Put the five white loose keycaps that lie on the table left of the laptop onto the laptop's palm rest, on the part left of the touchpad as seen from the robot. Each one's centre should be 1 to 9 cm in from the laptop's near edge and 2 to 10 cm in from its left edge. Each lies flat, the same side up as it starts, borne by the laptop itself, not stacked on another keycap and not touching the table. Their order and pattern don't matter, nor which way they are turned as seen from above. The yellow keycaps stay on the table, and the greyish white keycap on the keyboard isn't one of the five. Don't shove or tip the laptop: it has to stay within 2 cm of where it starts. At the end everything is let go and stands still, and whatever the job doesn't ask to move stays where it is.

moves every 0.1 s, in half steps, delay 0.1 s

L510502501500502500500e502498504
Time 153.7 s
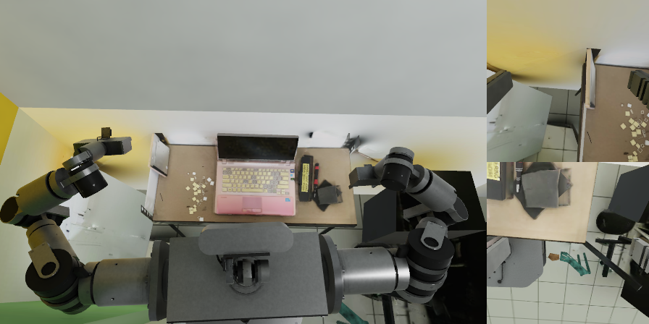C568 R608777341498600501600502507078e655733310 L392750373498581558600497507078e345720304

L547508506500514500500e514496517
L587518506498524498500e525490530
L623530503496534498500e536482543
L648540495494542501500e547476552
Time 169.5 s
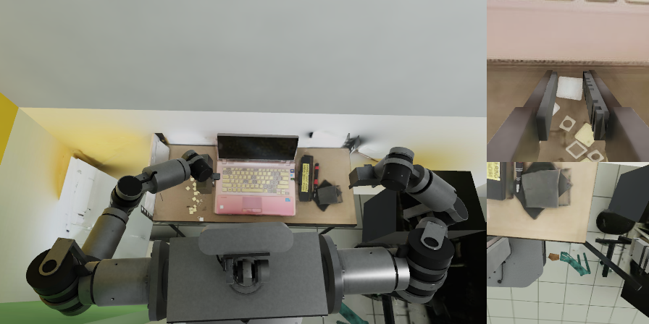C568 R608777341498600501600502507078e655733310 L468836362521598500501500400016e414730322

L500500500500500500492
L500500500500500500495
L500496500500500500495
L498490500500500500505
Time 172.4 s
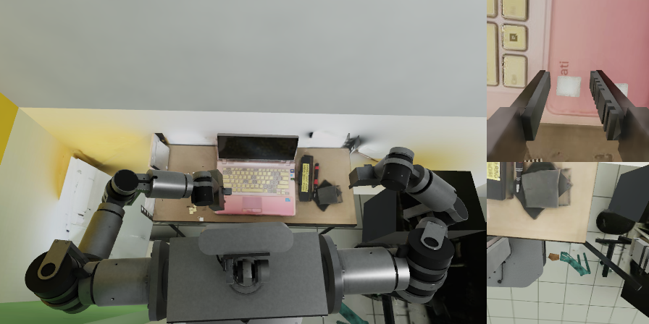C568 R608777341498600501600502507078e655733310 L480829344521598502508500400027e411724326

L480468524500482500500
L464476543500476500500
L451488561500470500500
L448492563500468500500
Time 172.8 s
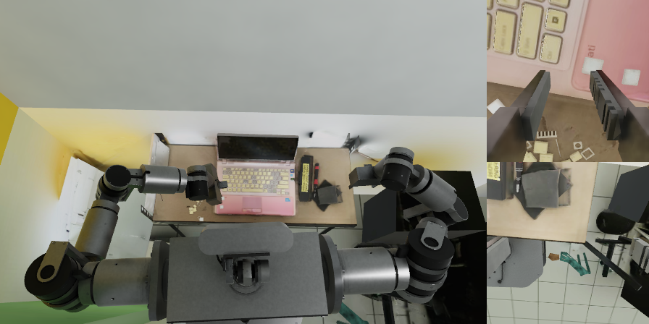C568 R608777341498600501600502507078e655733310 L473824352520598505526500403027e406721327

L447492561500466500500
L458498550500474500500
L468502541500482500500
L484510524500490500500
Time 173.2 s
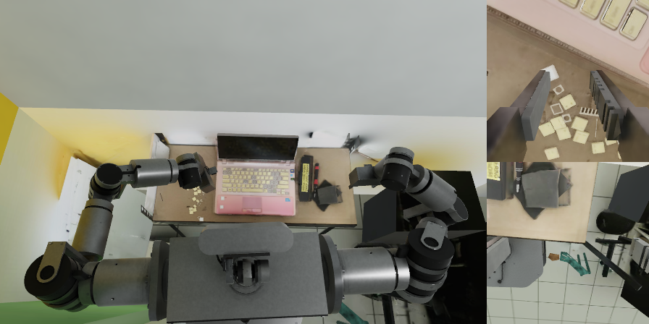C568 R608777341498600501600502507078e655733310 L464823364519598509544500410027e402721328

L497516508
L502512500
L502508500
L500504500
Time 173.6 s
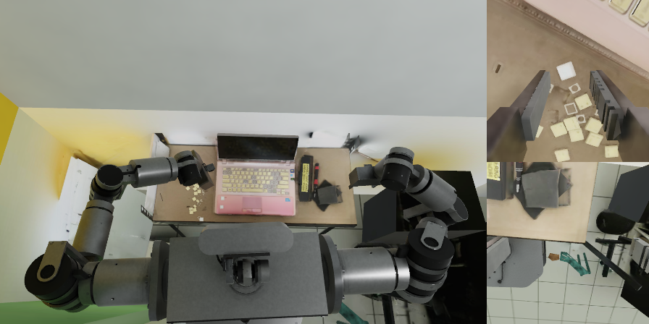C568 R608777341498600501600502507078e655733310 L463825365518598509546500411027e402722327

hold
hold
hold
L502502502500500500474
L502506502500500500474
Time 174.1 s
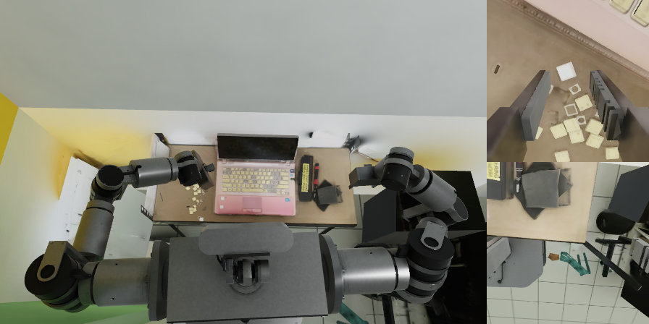C568 R608777341498600501600502507078e655733310 L463826365518598509546500411006e402722327

L502512500500500500494
L502516500
L502522500
L504528500
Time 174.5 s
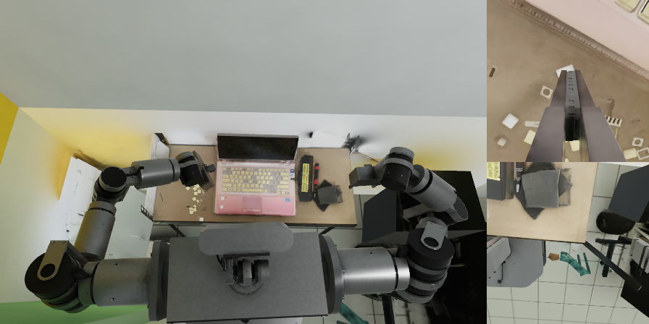C568 R608777341498600501600502507078e655733310 L463829366518598510546500411000e404725326

L504526500
L504522500
L502514500
L502508498
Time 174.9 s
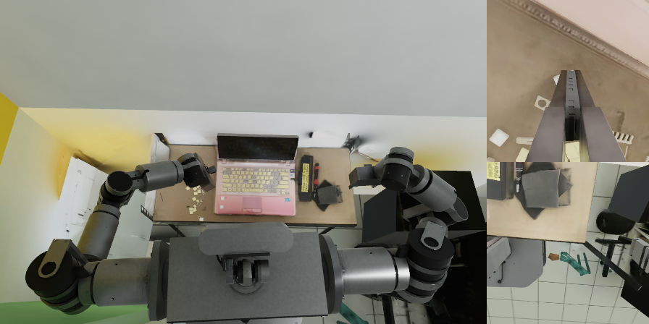C568 R608777341498600501600502507078e655733310 L464834366518598509546500411000e407728325

L502506500
hold
hold
hold
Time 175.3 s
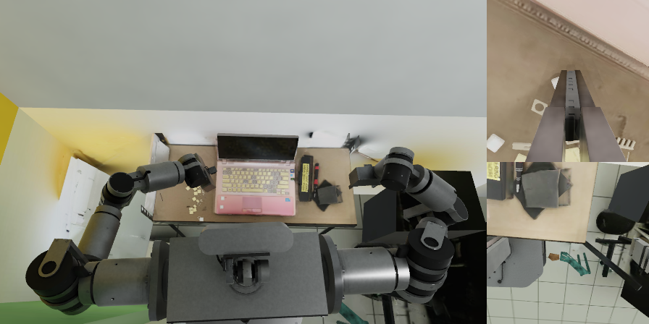C568 R608777341498600501600502507078e655733310 L464835366518598509546500411000e408729324

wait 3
L500502500
L500504498
L502504496
L502502496
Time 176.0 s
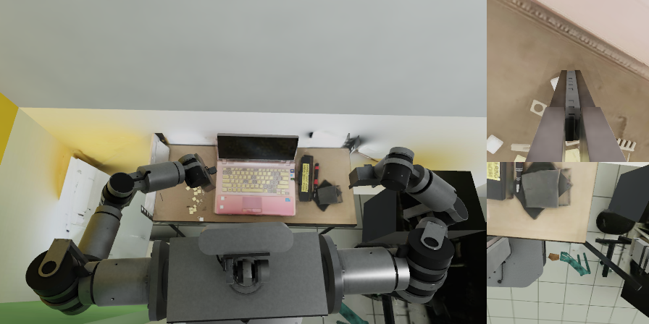C568 R608777341498600501600502507078e655733310 L464835366519598509546500411000e408729324

L502502496
L502502496
L502500496
L502500496
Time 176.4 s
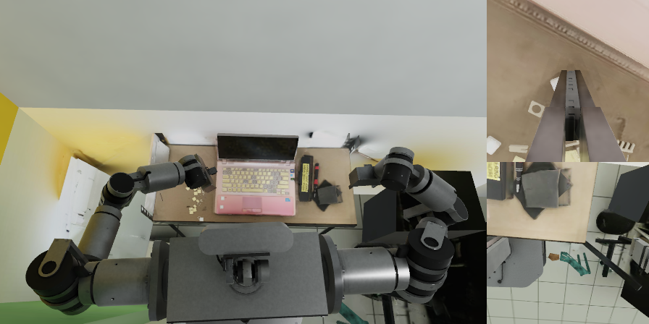C568 R608777341498600501600502507078e655733310 L465835365518598510546500411000e408729324

hold
hold
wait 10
L498496502
L496494504
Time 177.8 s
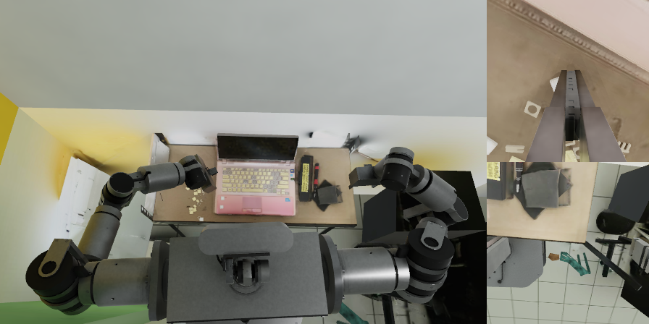C568 R608777341498600501600502507078e655733310 L465835365519598510546500411000e408728324

L494486503500494500500
L492476499498488502500
L492468499497468506500
L496464496495448509500
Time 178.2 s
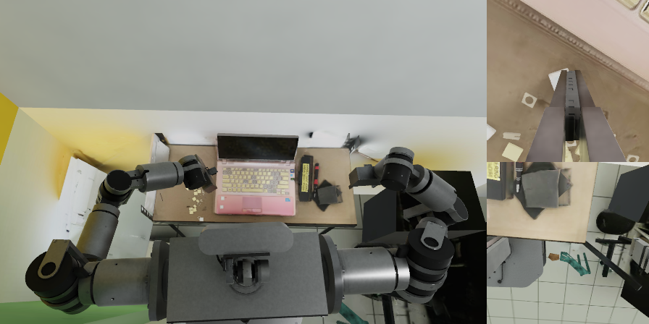C568 R608777341498600501600502507078e655733310 L464831364516598510559499419000e407725326

L498472498497460508500
L500482500497474506500
L500492500498488502500
hold
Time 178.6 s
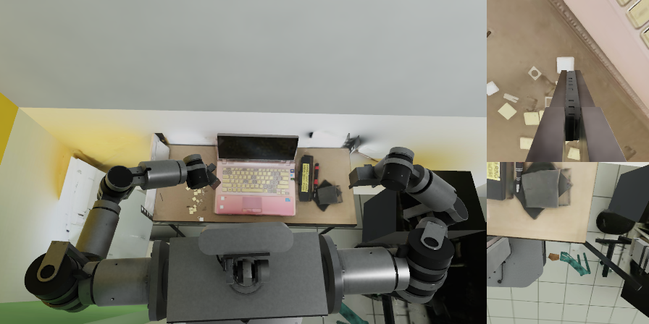C568 R608777341498600501600502507078e655733310 L464826363509599510575500433000e409722327

hold
hold
hold
L500510500500500500524
L502520502500500500524
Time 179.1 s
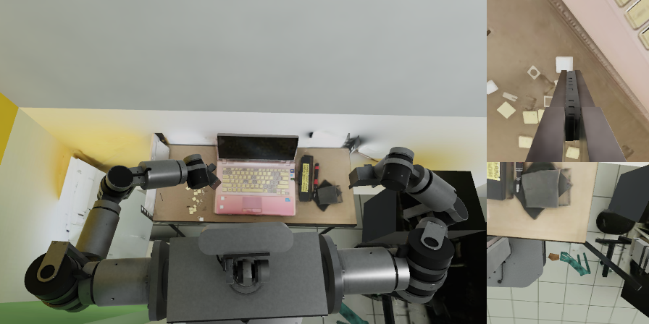C568 R608777341498600501600502507078e655733310 L464827363509599510575500433007e409722327

L502516500500500500510
L502510500
L502504500
L502502498
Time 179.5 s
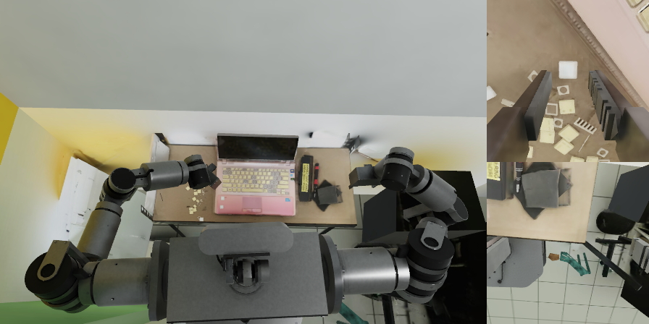C568 R608777341498600501600502507078e655733310 L464829364509599511575501434025e410724326

hold
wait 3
L500510504504500498500
L501522506505500493500
L500524504
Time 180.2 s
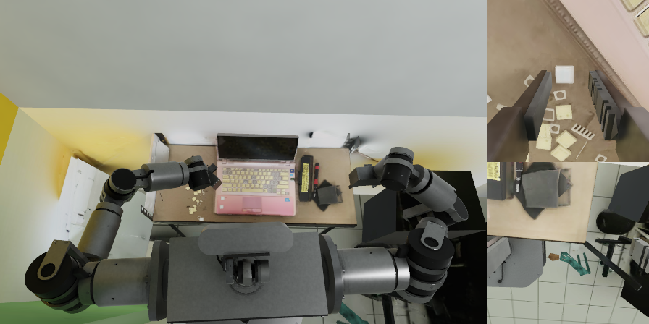C568 R608777341498600501600502507078e655733310 L465831364511599513574500433025e411725325

L500522504
L502516504
L502510500
L500506500
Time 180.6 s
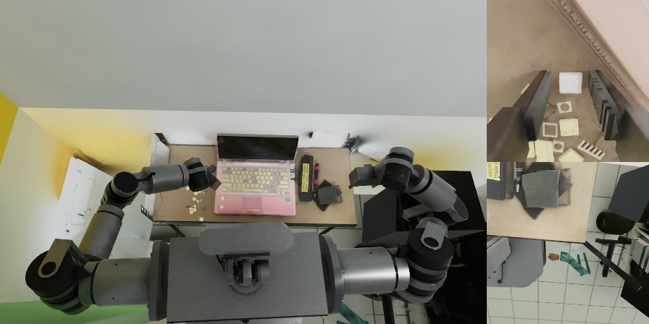C568 R608777341498600501600502507078e655733310 L464835365511598513575500434025e411728324

hold
hold
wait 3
L500502500
hold
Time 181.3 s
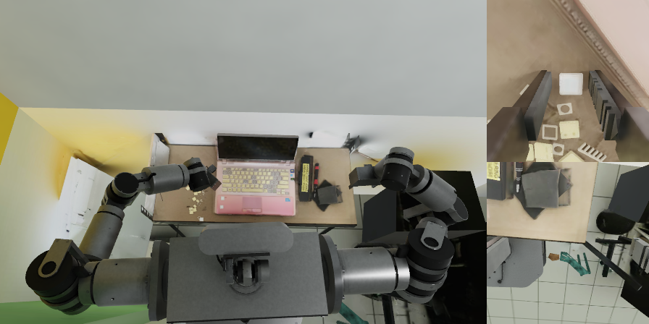C568 R608777341498600501600502507078e655733310 L464835366511598513575500433025e411728324

hold
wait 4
L500502500
hold
hold
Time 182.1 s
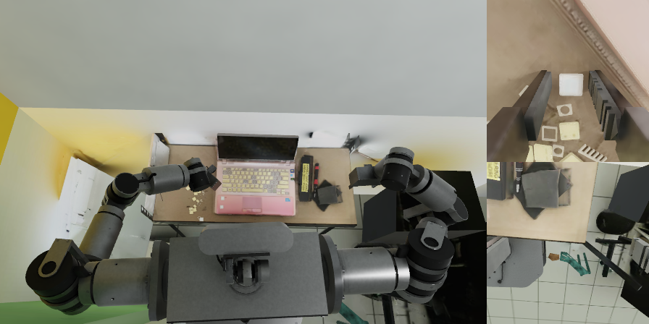C568 R608777341498600501600502507078e655733310 L464836366511599513575500433025e412728324

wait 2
L502500500500500500495
L502500500500500500495
L500500500500500500489
L500500500500500500489
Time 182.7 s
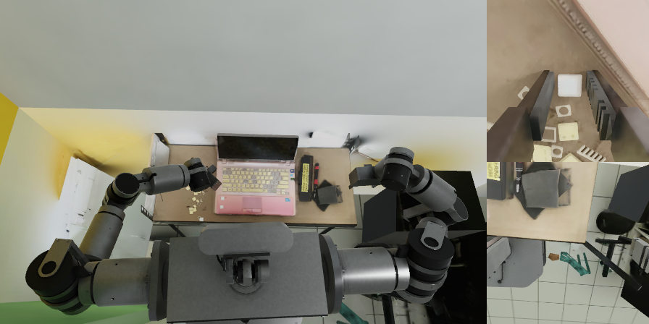C568 R608777341498600501600502507078e655733310 L464836366512598513575500433015e412728324

L500500500500500500492
L500500500500500500493
L500500500500500500495
L500494498500500500505
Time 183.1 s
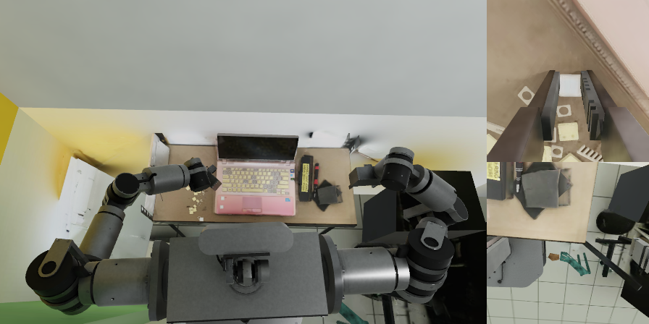C568 R608777341498600501600502507078e655733310 L464836366512598513575500433014e411728324

L498488498
L496474498
L496464496
L509460485502512500500
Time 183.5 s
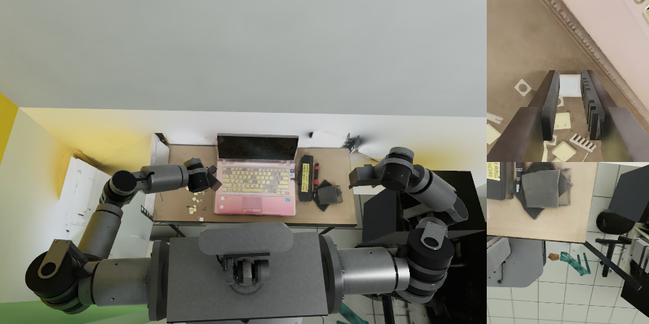C568 R608777341498600501600502507078e655733310 L465831364512599512574499433014e410725325

L526460472502522500500
L550476453502530498500
L569492438502536498500
L569498440502534498500
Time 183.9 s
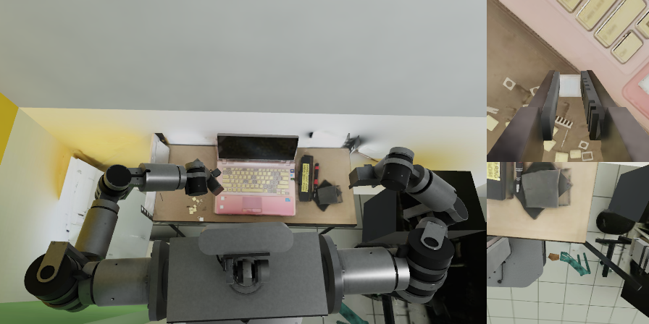C568 R608777341498600501600502507078e655733310 L471826357514598512562500421014e409721327

L565500442502532498500
L548506457502520498500
L532514471500508498500
L517518484
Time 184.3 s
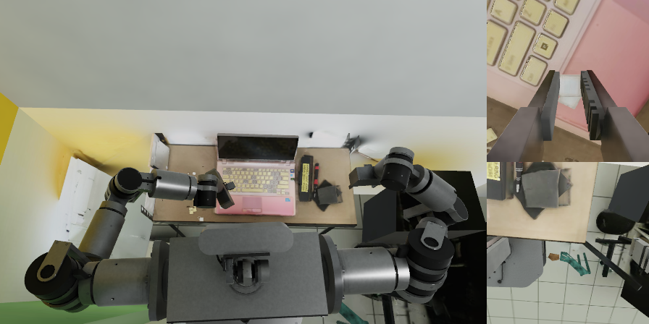C568 R608777341498600501600502507078e655733310 L485827345518598509545500411014e416723325

L506520495
L502516500e499524490
L500510498e497520492
L500506498
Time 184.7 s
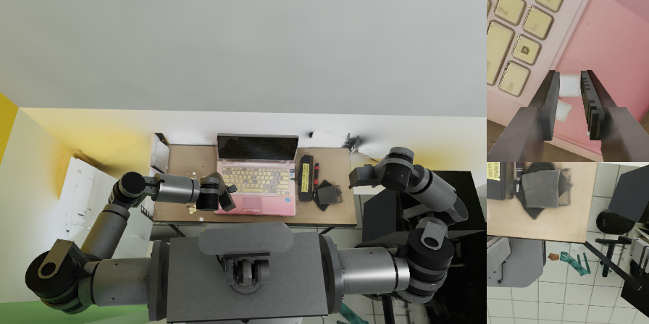C568 R608777341498600501600502507078e655733310 L485830344519598509544500410014e417726324

L500504500
hold
hold
hold
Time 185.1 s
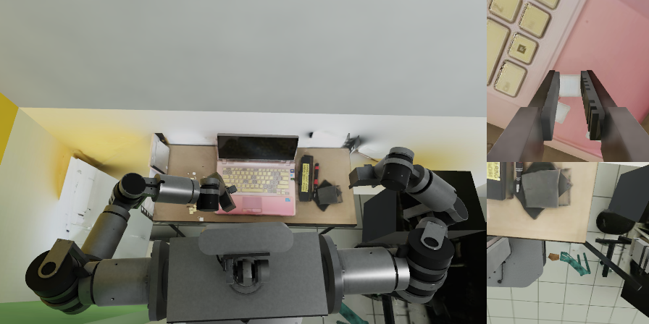C568 R608777341498600501600502507078e655733310 L485831344519598509545500411014e417727323

hold
L500498500500500500514
L500498500500500500511
L500488500
L500476500
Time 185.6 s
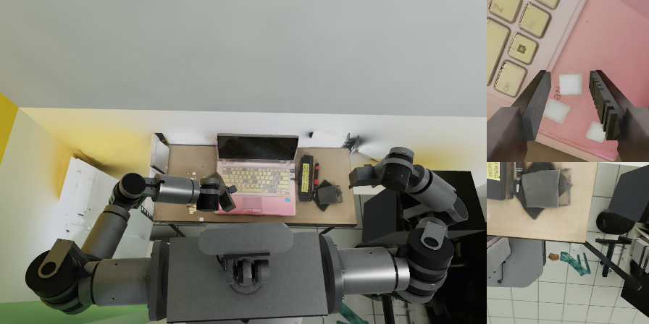C568 R608777341498600501600502507078e655733310 L486830344519598509544499410026e416726324

L481472516500490502500
L461476530500480502500
L438486548498466502500e453498510
L421498559496452502500
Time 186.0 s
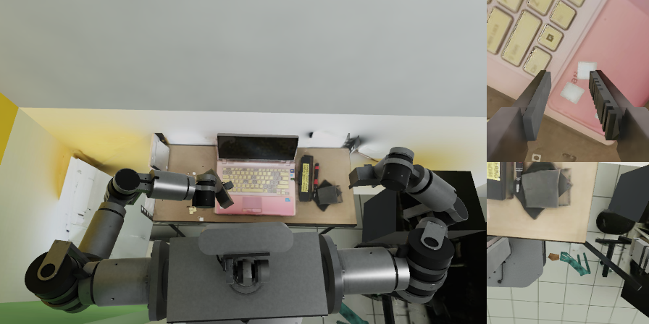C568 R608777341498600501600502507078e655733310 L478825350516598511557499418026e411724326

L406502567496442504500
L402502571496438504500
L410502566496444502500
L417500558496450502500
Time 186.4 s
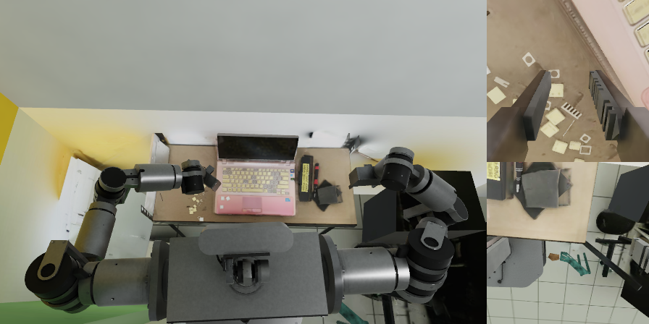C568 R608777341498600501600502507078e655733310 L459826364508599513587499450026e403724327

L436502546498464502500
L451506537498476502500
L470512523498488502500
L491518509
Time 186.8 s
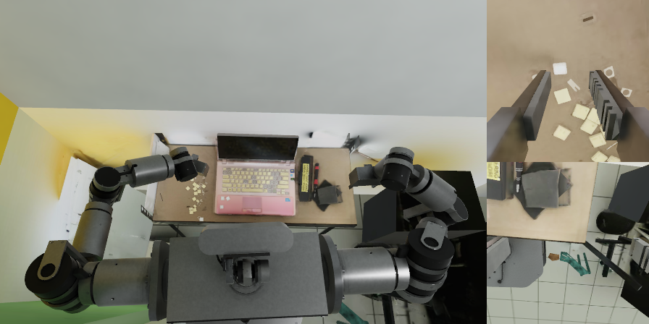C568 R608777341498600501600502507078e655733310 L446827373504599513595501470026e400724326

L498514502
L502508500
hold
hold
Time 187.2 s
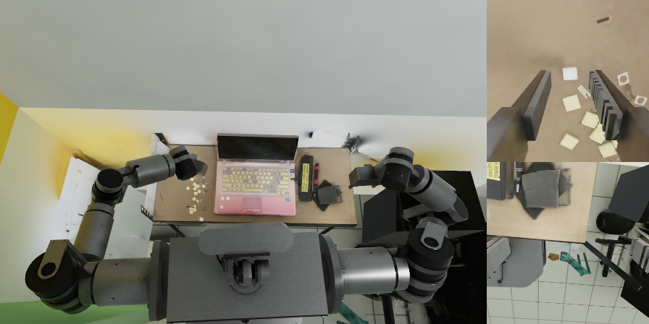C568 R608777341498600501600502507078e655733310 L446829374504599513595501470026e401726326

hold
hold
L500512500504488498500
L498524500508476497500
L500526500506486499500
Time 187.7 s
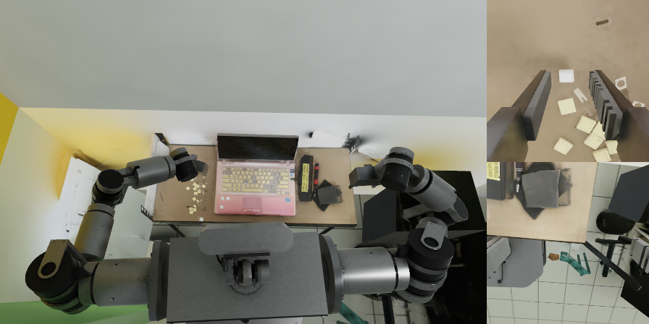C568 R608777341498600501600502507078e655733310 L447831374504599516598500479026e401727325

L500520502
L502514502
L500510500
L500506500
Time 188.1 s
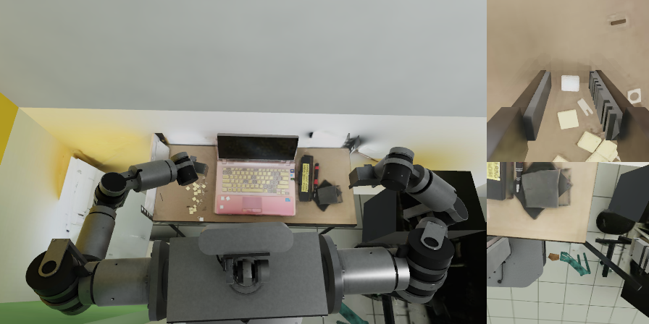C568 R608777341498600501600502507078e655733310 L446835374503598517598501480026e402729324

hold
hold
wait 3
L500502500
hold
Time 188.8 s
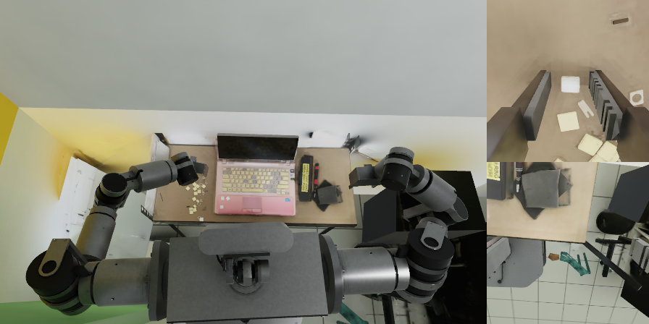C568 R608777341498600501600502507078e655733310 L446835374503598517598501480026e402730324

hold
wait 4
L500502500
hold
hold
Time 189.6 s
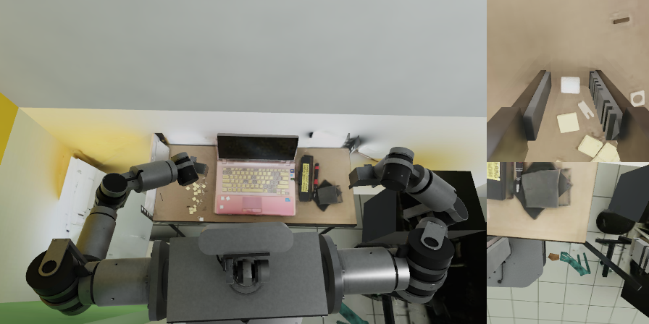C568 R608777341498600501600502507078e655733310 L446836374503598517598501480026e403730324

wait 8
L500502500
hold
hold
hold
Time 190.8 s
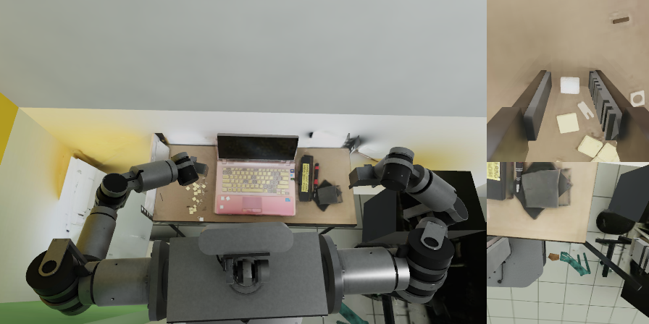C568 R608777341498600501600502507078e655733310 L446836374503598517598501480025e403730324

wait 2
L500502500500500500495
L500500500500500500495
L500498500500500500489
L500498498500500500489
L500500500500500500492
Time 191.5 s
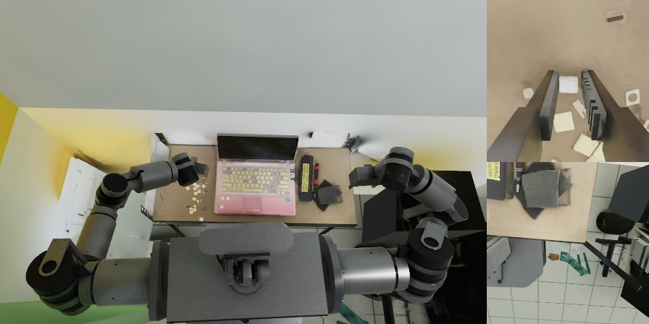C568 R608777341498600501600502507078e655733310 L447836373504598517598500479013e403730324

L500500500500500500493
L500500500500500500495
L500500500500500500495
L500494500500500500495
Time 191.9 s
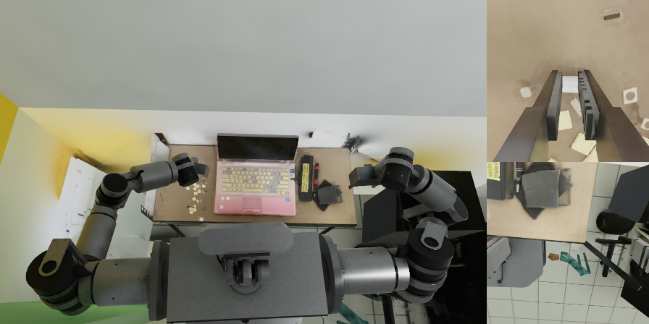C568 R608777341498600501600502507078e655733310 L447836373504598517598500479011e402730324

L498488498500500500505
L498476496
L499466494
L518468478500508500500
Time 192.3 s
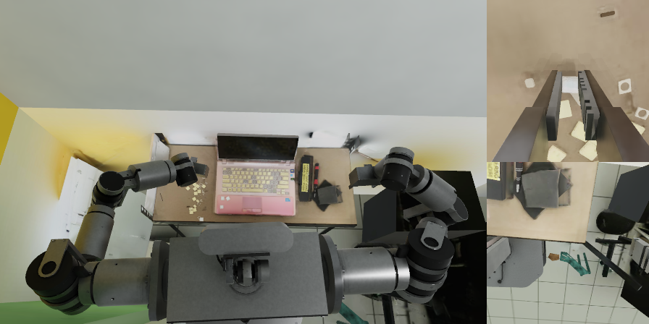C568 R608777341498600501600502507078e655733310 L447831372504599517598500479011e400727325

L535476463500516500500
L551486447502534500500
L563494438502550498500
L572494427502558498500
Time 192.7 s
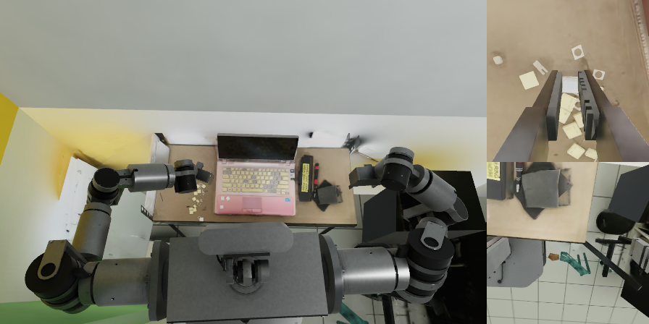C568 R608777341498600501600502507078e655733310 L455828363507598516592500461011e399725326

L577494423502562498500
L579496422502562498500
L579496422502562498500
L568496432502550500500
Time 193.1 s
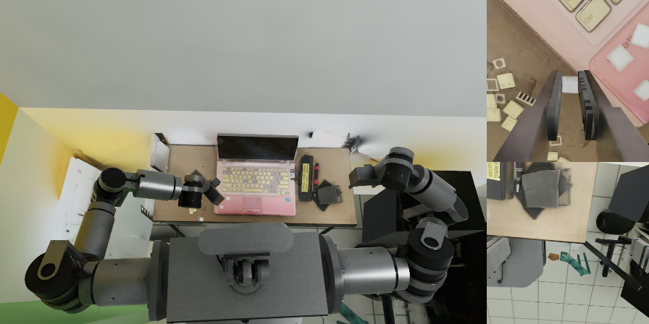C568 R608777341498600501600502507078e655733310 L474827345516598512559500419011e405725326

L559496442502538500500
L544504458500520500500
L529514469
L515520485
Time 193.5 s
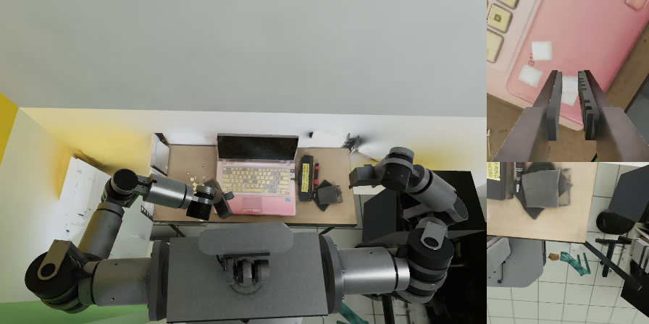C568 R608777341498600501600502507078e655733310 L483827336518598509545500411011e412725325

L504520496
L500514498
L500510500
L500506500
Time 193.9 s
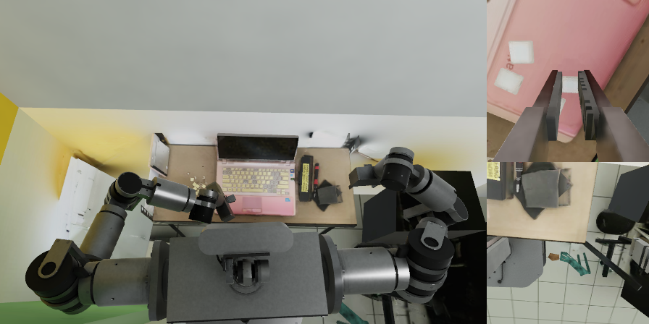C568 R608777341498600501600502507078e655733310 L484831335518598509545500411011e414727324

Le493514495
Le493512495
hold
hold
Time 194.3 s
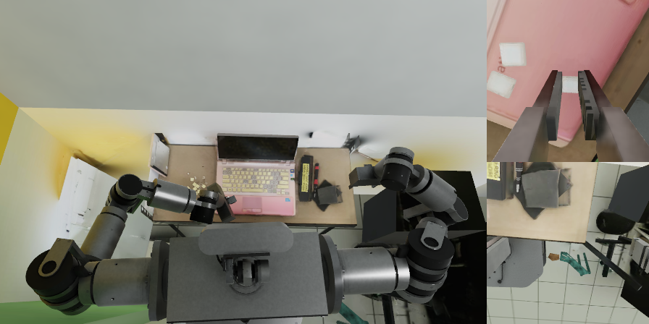C568 R608777341498600501600502507078e655733310 L485831334518598509544500410011e414729323

hold
L500500500500500500514
L500500500500500500514
L500490500500500500505
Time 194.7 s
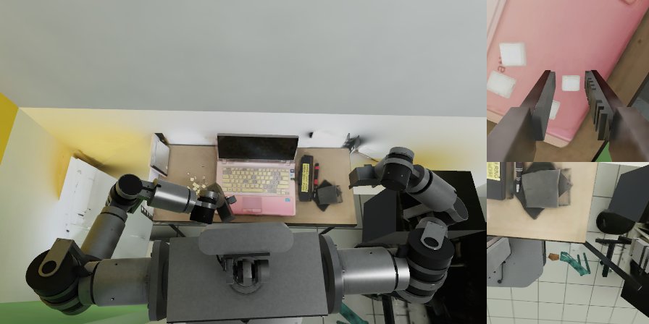C568 R608777341498600501600502507078e655733310 L485831334518598509544500410025e413728323

L500478500
L483474491500510500500
L466474485500518502500
L440486477500526504500
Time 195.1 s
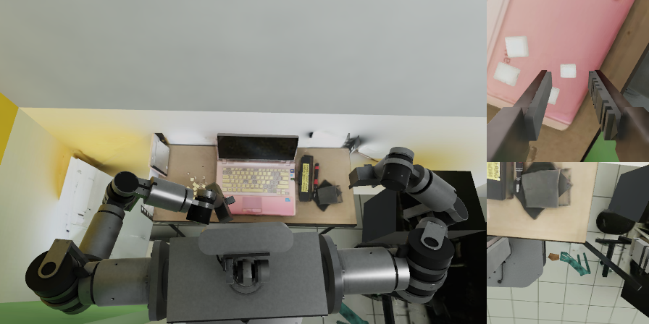C568 R608777341498600501600502507078e655733310 L481826332518598507538500407025e409726325

L421498467499532506500
L414502464499532506500
L421502467498532504500e434494502
L433506472498526504500
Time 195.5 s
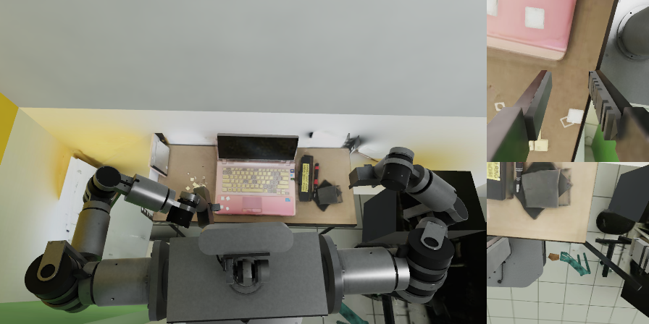C568 R608777341498600501600502507078e655733310 L465826324516599502513500401025e397723327

L448508477500518504500
L473512488500510502500
L490518497
L498514498
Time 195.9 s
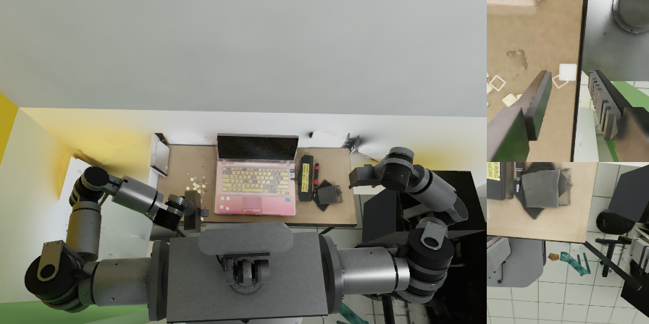C568 R608777341498600501600502507078e655733310 L457828321514599501505500400025e390724327

L502508500
L502504500
hold
hold
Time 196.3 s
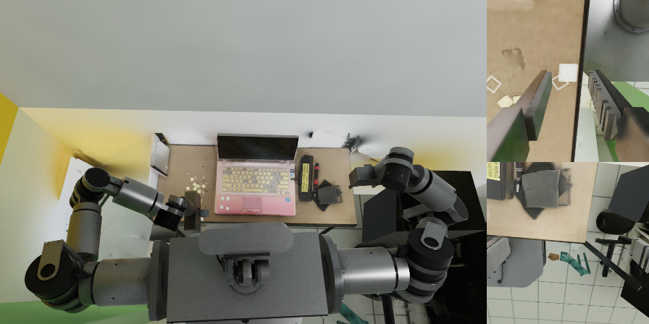C568 R608777341498600501600502507078e655733310 L457829321514599501506500400025e391725326

hold
L502512502500508500500
L504524504500516500500
L504524502500510500500
L504520500
L502514500
